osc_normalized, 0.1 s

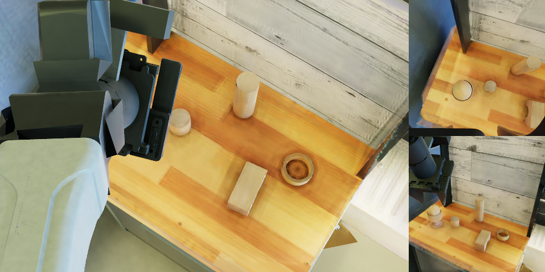R 297 188 139, 50 15 -86, 31 -95 1, 62. Camera 154 -8 775, 27 18 -95, 55 -84 0

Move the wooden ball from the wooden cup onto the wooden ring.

[0.017, 0.023, -0.020, -0.003, 0.008, 0.007, -0.70]
